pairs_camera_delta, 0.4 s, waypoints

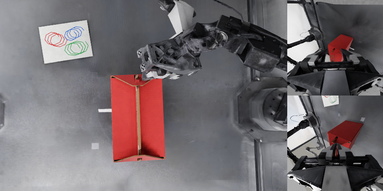R 7 -45 636, -62 33 71, 75 0 66, 0. L -48 226 585, 51 -25 83, -84 6 54, 55. Camera 867, 7 -6 -100

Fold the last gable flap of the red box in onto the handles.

R: position x=-1 y=-24 z=+2 rotation rx=-0.1 ry=+0.6 rz=-0.1 | L: position x=+0 y=+0 z=+0 rotation rx=+0.1 ry=+0.1 rz=+0.0 grip=+1
